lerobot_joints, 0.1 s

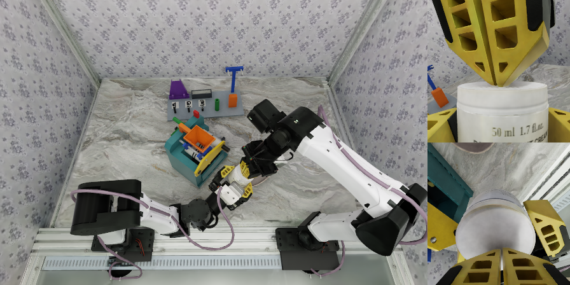R joints 39 78 77 -79 -25 106, 155 -92 223, -13 43 -89, -91 -40 -6, 0. L joints -84 99 27 74 -39 16, 155 -79 183, 72 -69 3, -66 -70 -25, 62. Camera -112 -3 855, 50 1 -86, 0 -100 -1
{"right_j1.pos": 38.7, "right_j2.pos": 77.7, "right_j3.pos": 77.3, "right_j4.pos": -78.7, "right_j5.pos": -25.0, "right_j6.pos": 106.1, "right_grip.pos": 0, "left_j1.pos": -84.3, "left_j2.pos": 99.3, "left_j3.pos": 27.3, "left_j4.pos": 74.2, "left_j5.pos": -39.0, "left_j6.pos": 16.0, "left_grip.pos": 67}

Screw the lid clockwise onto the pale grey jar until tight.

{"right_j1.pos": 37.8, "right_j2.pos": 78.0, "right_j3.pos": 78.5, "right_j4.pos": -80.2, "right_j5.pos": -25.3, "right_j6.pos": 105.0, "right_grip.pos": 0, "left_j1.pos": -84.0, "left_j2.pos": 99.4, "left_j3.pos": 27.2, "left_j4.pos": 75.6, "left_j5.pos": -38.2, "left_j6.pos": 16.0, "left_grip.pos": 61}
